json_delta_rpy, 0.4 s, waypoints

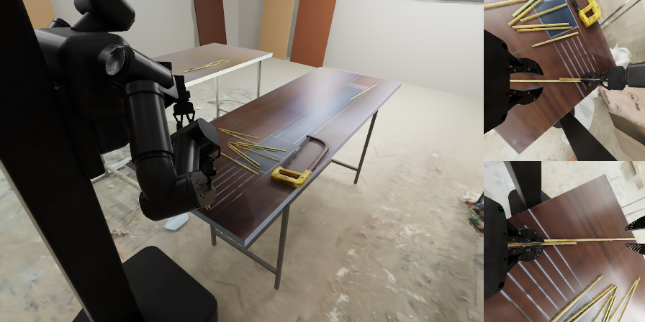R 210 -168 23, 23 37 -90, 84 -55 -1, 6. L 318 16 113, -24 -37 -90, -84 54 0, 30. Camera -363 -824 714, 65 52 -56, 63 -78 0

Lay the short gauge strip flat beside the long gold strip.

{"right": {"position": {"x": 1.0, "y": 0.1, "z": 0.2}, "rotation": {"roll": -0.4, "pitch": -0.3, "yaw": -0.3}, "grip": 0.20}, "left": {"position": {"x": -0.1, "y": 0.0, "z": -0.3}, "rotation": {"roll": 0.0, "pitch": -0.1, "yaw": 0.0}, "grip": 0.29}}
